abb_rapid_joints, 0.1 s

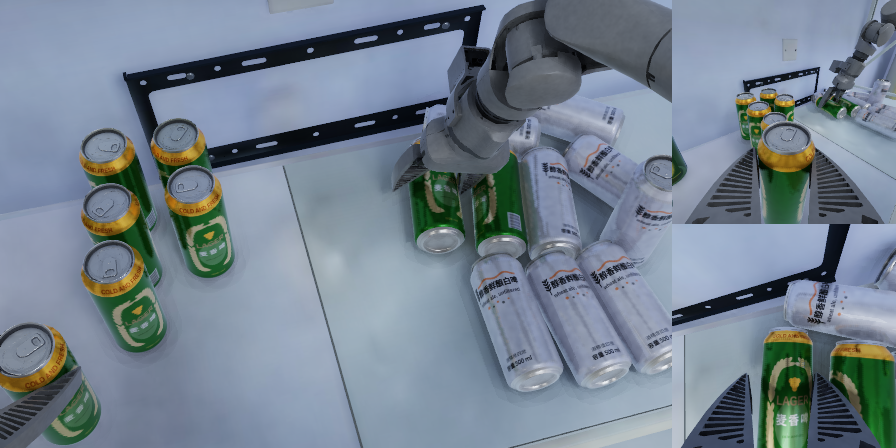R joints 0 -16 -106 -49 136 -48 -27, 656 -30 39, 25 22 -94, 17 -97 -18, 83. L joints 155 0 -52 -146 -32 14 -48, 283 345 186, 86 -32 -40, -34 -94 2, 70. Camera 24 36 826, 57 6 -82, 10 -100 0
T_ROB_R: MoveAbsJ [0.2,-16.1,-106.4,-48.8,135.9,-48.3,-27.1], vmax, fine, tool0;
T_ROB_R: g_MoveTo 83.3;
T_ROB_L: MoveAbsJ [155.1,0.3,-52.0,-145.9,-31.9,14.3,-47.7], vmax, fine, tool0;
T_ROB_L: g_MoveTo 70.3;

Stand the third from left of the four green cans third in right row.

T_ROB_R: MoveAbsJ [-0.1,-15.9,-106.5,-48.5,135.6,-47.8,-26.8], vmax, fine, tool0;
T_ROB_R: g_MoveTo 83.6;
T_ROB_L: g_MoveTo 29.6;
